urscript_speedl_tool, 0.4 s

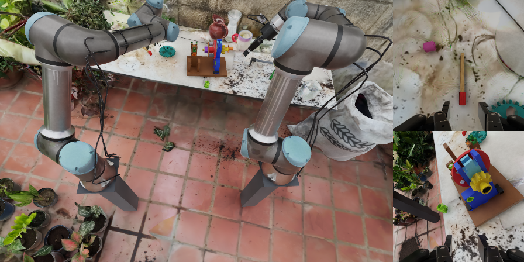R 271 781 910, -64 74 -21, 31 51 80, 39. L -242 852 1042, -23 95 20, 75 4 66, 44. Camera 944, 2 87 50, 100 -2 0

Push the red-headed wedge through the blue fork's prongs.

speedl(in_tool([0.000, 0.000, 0.000, 0.00, 0.00, 0.00]), a=5) # right
rq_move(138) # right
speedl(in_tool([-0.003, -0.003, 0.093, -0.06, 0.00, -0.02]), a=5) # left
rq_move(160) # left
